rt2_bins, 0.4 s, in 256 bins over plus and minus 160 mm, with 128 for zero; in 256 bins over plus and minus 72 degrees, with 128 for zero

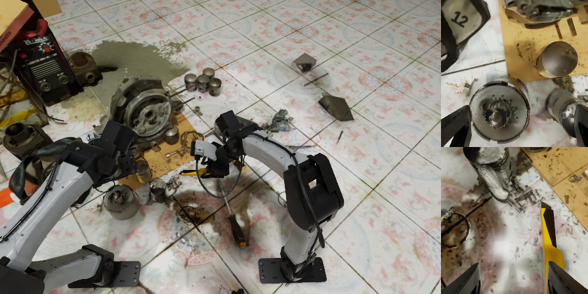R 296 -13 122, -2 62 -78, 100 0 -3, 50. L 252 245 201, 43 22 -87, 42 -91 -3, 78. Camera -132 -38 875, 57 -3 -82, -2 -100 2

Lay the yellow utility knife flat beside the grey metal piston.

0 129 128 127 128 128 128 125 128 128 128 128 128 128 53
